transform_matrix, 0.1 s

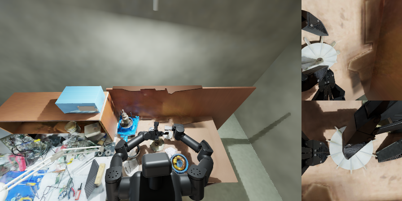R 517 -255 15, 10 -2 -99, 98 -16 10, 0. L 535 -151 34, 41 -62 -67, -34 -78 52, 80. Camera -69 24 1301, 65 -1 -76, -2 -100 0
right matrix: 0.166 0.981 0.100 0.517 0.986 -0.165 -0.023 -0.255 -0.006 0.102 -0.995 0.015; gripper: 0.000
left matrix: 0.848 -0.340 0.406 0.535 -0.015 -0.782 -0.623 -0.151 0.529 0.522 -0.668 0.034; gripper: 0.080

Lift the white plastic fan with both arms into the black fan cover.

right matrix: 0.160 0.982 0.097 0.517 0.987 -0.159 -0.017 -0.247 -0.001 0.098 -0.995 0.015
left matrix: 0.849 -0.345 0.400 0.532 -0.022 -0.780 -0.626 -0.151 0.528 0.523 -0.669 0.032; gripper: 0.066
